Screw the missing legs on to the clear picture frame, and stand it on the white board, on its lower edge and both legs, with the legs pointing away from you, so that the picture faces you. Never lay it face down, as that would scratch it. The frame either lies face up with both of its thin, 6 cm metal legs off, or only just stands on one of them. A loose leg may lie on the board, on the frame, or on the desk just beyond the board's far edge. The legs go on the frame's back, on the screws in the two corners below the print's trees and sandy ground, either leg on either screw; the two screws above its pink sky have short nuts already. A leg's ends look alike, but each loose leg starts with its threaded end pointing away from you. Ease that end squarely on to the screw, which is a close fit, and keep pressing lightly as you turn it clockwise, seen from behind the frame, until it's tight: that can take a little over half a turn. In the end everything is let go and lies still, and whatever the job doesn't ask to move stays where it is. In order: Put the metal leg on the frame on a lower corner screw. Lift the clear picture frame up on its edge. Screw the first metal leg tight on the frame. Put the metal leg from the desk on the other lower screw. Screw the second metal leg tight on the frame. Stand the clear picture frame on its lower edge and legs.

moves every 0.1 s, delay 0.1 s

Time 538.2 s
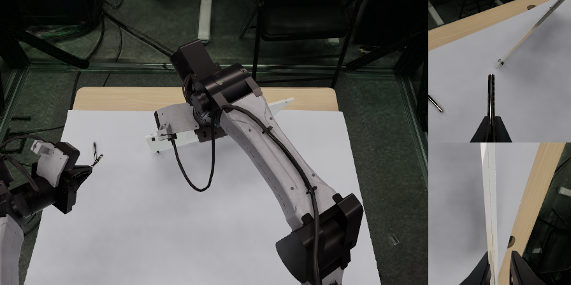C559 R493658358490590542472457586015 L432668334548554569582499443005

R508517500497501498500
R507516500497501499500
R508516500497501499500
R508515500497501499500
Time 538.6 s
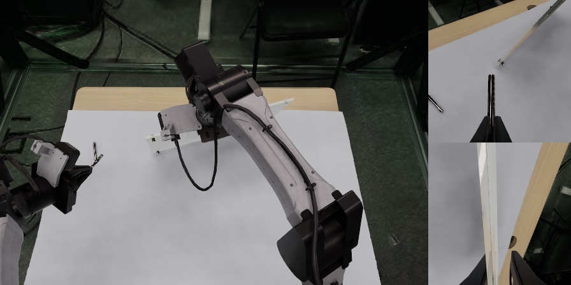C559 R494660359490591541472458586015 L432668334548554569582499443005

R506512499497501499500
R505510497
R504510497
R505510497
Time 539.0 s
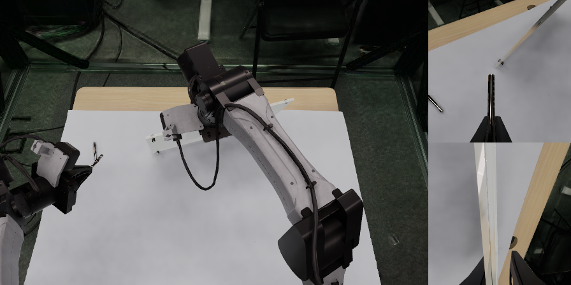C559 R494661360490591541472458586015 L432668334548554569582499443005

R505510497
R505510497
R505510497
R505510497498501499500
R503506497
R502501498
R501498499
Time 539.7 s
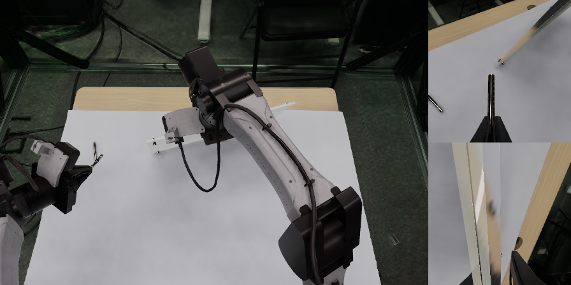C559 R495664359491592539472460587015 L432668334548554569582499443005

R501498498
R501498498
R501498498
R501497498
R501497498
R501496499
R501496499
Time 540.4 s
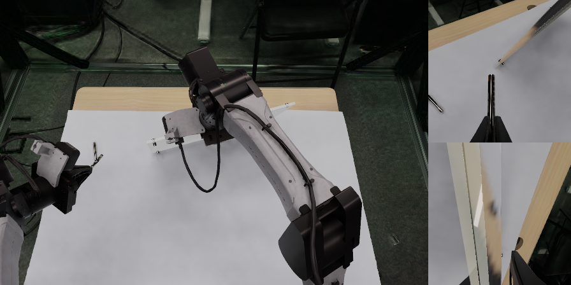C559 R495665359491592539472461587015 L432668334548554569582499443005

R501496499
R501496499
R501496499
R501496499
R501496499
R501496499
R501496499
R500496499
R501495499
R500495499
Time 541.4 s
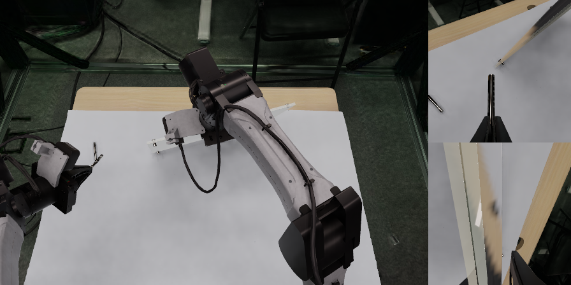C559 R495665359491592538472461587015 L432668334548554569582499443005

R500495499
R500495500
R500495500
R500495499
R500495500
R500495500
R500495500
R500495499
R500495499501501501485
R500495500501501501485
R500495499
R501495498
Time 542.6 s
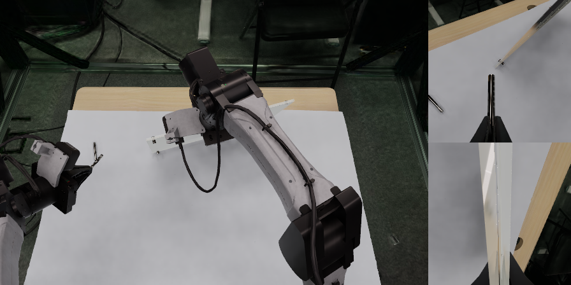C559 R495665359491592539472460587005 L432668334548554569582499443005

R501496498
R500496498
R500496498
R501496498
R501496498
R500496498
R501496498
R501496498
R501496498
R501496498
R501496498
R500496498
R500496498
R501496498
R501493498
R501489497
R501486496
R501482496
R500479497
R499477499
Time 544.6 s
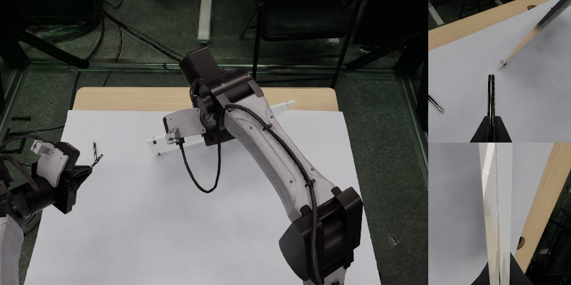C559 R496664357492593536472463589005 L432668334548554569582499443005

R497478502503500502496
R495479506505500502496
R494482508506500502496
R495486508505500502496
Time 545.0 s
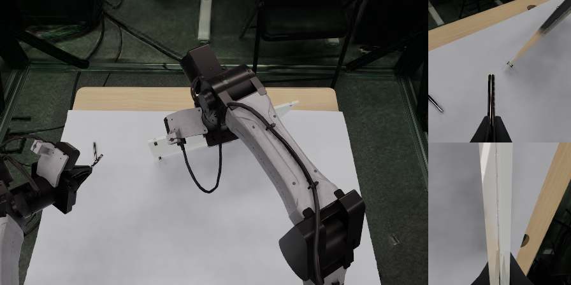C559 R497662356492593535472464589005 L432668334548554569582499443005

R497483509505501503496
R498479510506502505496
R501471513506503508496
R503465515507504510496
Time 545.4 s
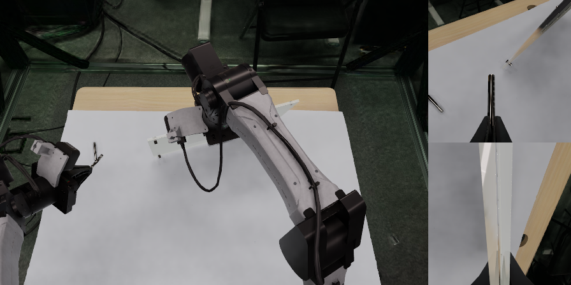C559 R497660357491593535473463589005 L432668334548554569582499443005

R504459517508505513496
R505459516508506514496
R507460514508507516496
R507459514508508519496
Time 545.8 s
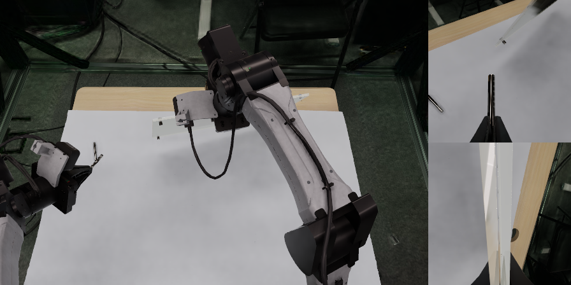C559 R502653362483590540485458589005 L432668334548554569582499443005

R508457512509510521496
R508452510511510522496
R509451505511510523496
R509453499510510523496
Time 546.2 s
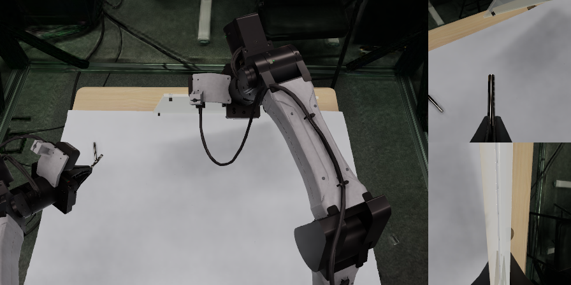C559 R507647367474584547504452588005 L432668334548554569582499443005

R509457497508510523496
R508460496507510523496
R507463496507509524496
R507464496507509524496
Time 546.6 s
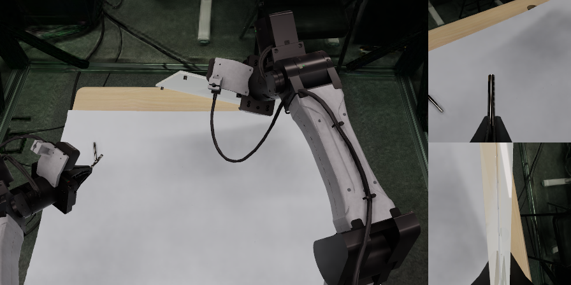C559 R513643369467578553523452585005 L432668334548554569582499443005

R506464493507509524496
R506463492507508524496
R505464490506508524496
R505464490506508525496
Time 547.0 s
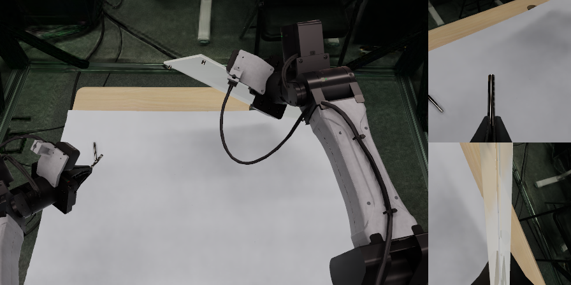C559 R519641369461570560542456579005 L432668334548554569582499443005

R504466489506507525496
R504467488506507525496
R503468487505506525496
R503469486505506525496
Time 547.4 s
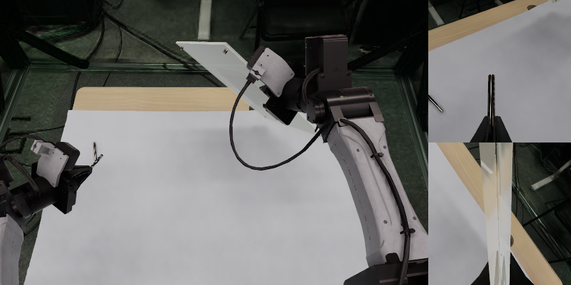C559 R525640367456561566562467571005 L432668334548554569582499443005

R502470486505505526496
R502471484504504526496
R501472483503504526496
R500472483503503526496
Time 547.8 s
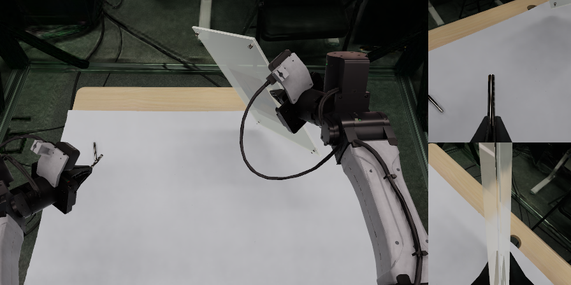C559 R529641364453553570574480565005 L432668334548554569582499443005

R499473483503503526496
R499474482503502525496
R499476481503502525496
R499478480502501525496
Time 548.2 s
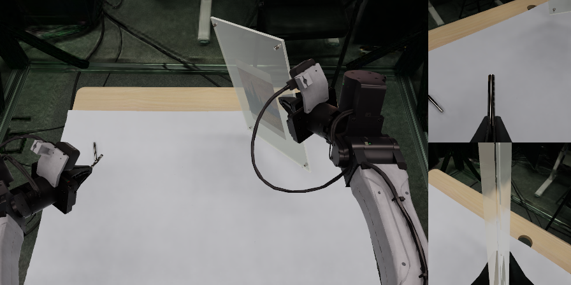C559 R534642360449543575583500556005 L432668334548554569582499443005

R499479480502501526496
R498480479501500526496
R497482479500499525496
R497483478500499525496
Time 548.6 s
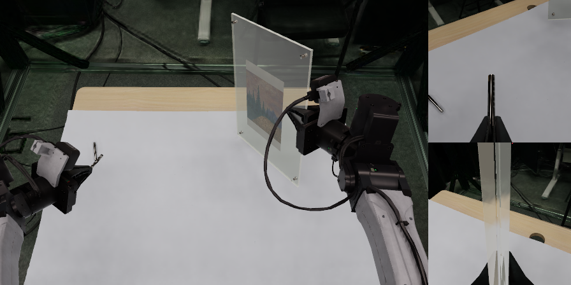C559 R538645355447534578585521549005 L432668334548554569582499443005

R496484478500498525496
R496486478499498525496
R496488478499498525496
R495490478498497524496
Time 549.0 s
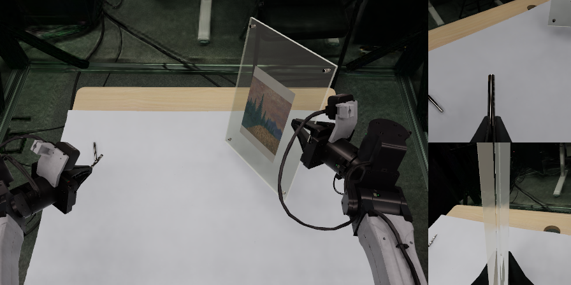C559 R540648349445525579580541543005 L432668334548554569582499443005

R495491479498497523496
R494491480498496521496
R494490483498496519496
R494490485499495516496
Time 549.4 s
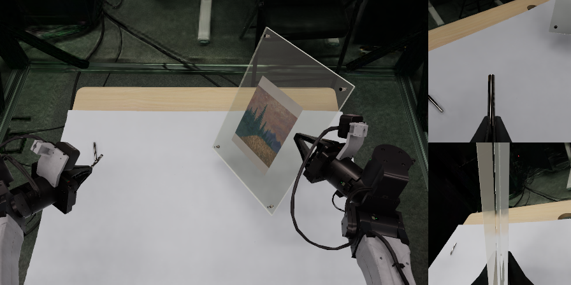C559 R541652344443520580572558537005 L432668334548554569582499443005

R494489487500495514496
R494489487500495513496
R494489488501495512496
R494488490501496510496
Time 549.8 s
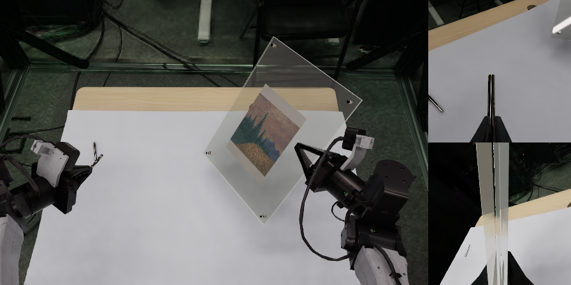C559 R542654341441516579565567535005 L432668334548554569582499443005

R494488491501496509496
R494487492502496508496
R495487492503496507496
R496488492502496507496
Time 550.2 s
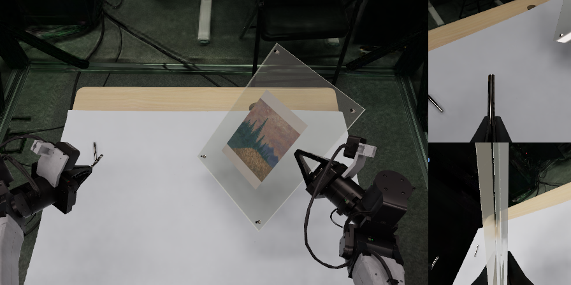C559 R542656339441514579560573533005 L432668334548554569582499443005

R495487494502496505496
R495485497503496504496
R495483498505496502496
R495483499505496501496
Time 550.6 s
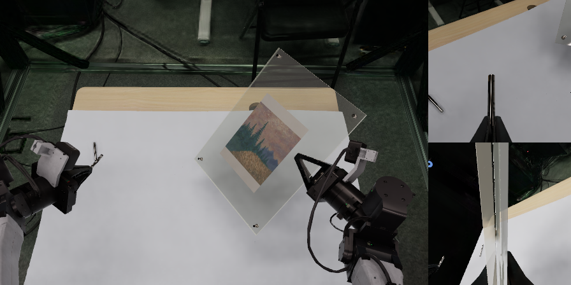C559 R542657338440512579557576531005 L432668334548554569582499443005

R495484499504496500496
R495484499505496500496
R495484499505496500496
R495484499505496500496
R496484499505496500496
R496484499505496500496
R496484499505496500496
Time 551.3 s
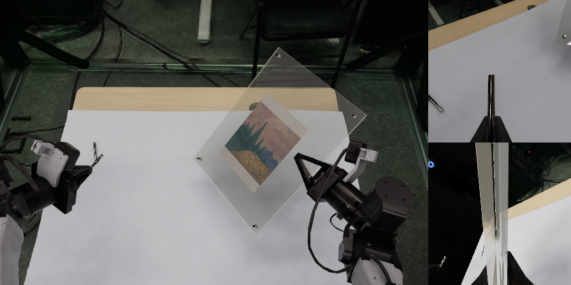C559 R542657337440512579556576531005 L432668334548554569582499443005

R495484499505496500496
R495484499505496500496
R495484500505497500496
R496484500505497500496
R496484500505497500496
R496484500505497500496
R495484500505497500496
R495484499504496500496 L505500502495499494497
R496487499503497500496 L510500503489498488497
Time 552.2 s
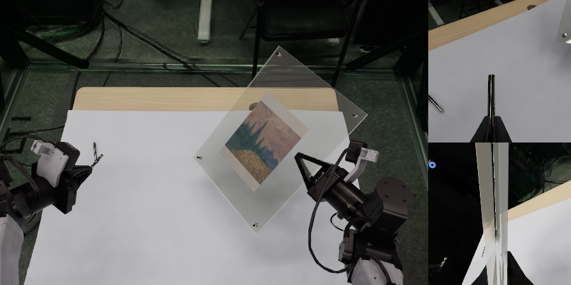C559 R542656337439511579556576532005 L432669334549554568583496444005

R496487499504497500496 L514499505485497483497
R496487500504497500496 L517496508484497481497
R496487500503497500496 L518495508483497480497
R496488500503497500496 L518494507483496479497
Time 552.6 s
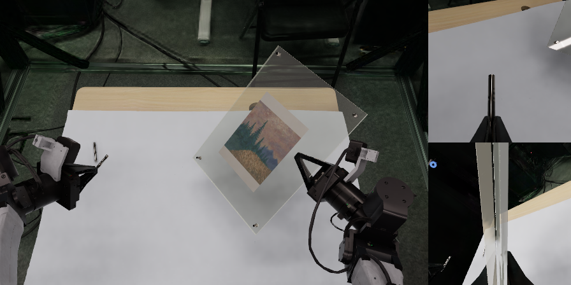C559 R542656337439511579556576533005 L437669335556556561582472450005

R496487500503497500496 L518494507482496479497
R497487500503497500496 L519494507481496480497
R497487500503497500496 L520494508481496480497
R497487500503497500496 L520494508481496481497
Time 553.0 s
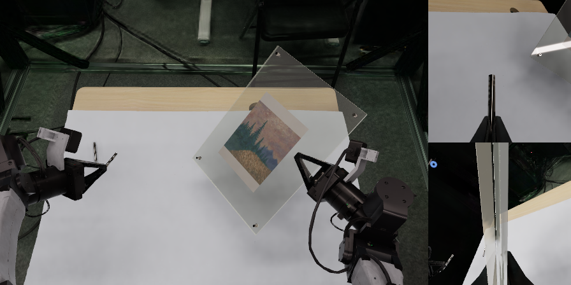C559 R542656337439511578556576533005 L442669337564556553576449461005

R497488500503498500496 L519495506480495481497
R497488501503498500496 L519495506479495481497
R498488501503498499496 L519495506478495482497
R498488501503498499496 L520494507478496482497
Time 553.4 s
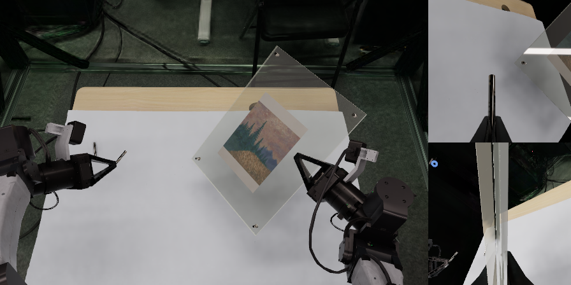C559 R541656337438511578555577533005 L447669338571554545568430478005

R498488501504498499496 L519494506478496483497
R498487501504498499496 L519495506478496483497
R498487501504499499496 L519495506478495484497
R498487501504499499496 L520495506477495485497
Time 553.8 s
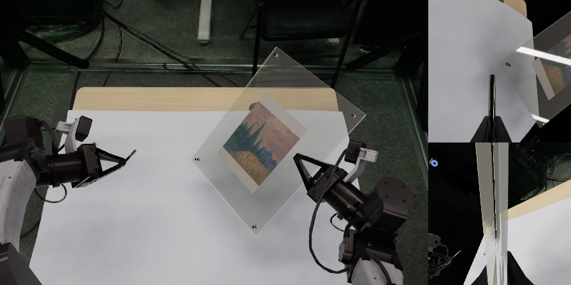C559 R541656337438511578555577533005 L451669339577552537558419495005

R498487501504499499496 L520495505476496485497
R499488502504499499496 L519495505476496485497
R499489502503499499496 L519496505476496486497
R499489502503499499496 L519496505475496487497
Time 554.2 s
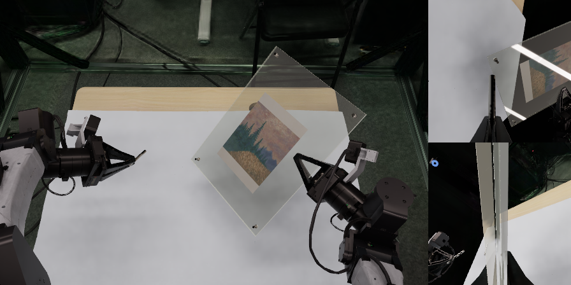C559 R541656337438511578555577533005 L456668340582549528546413518005

R499489502503499499496 L520496505475496488497
R499489502503499499496 L519496506475495488497
R498488502504499499496 L519497505474495488497
R498488502503499499496 L519497504473496489497
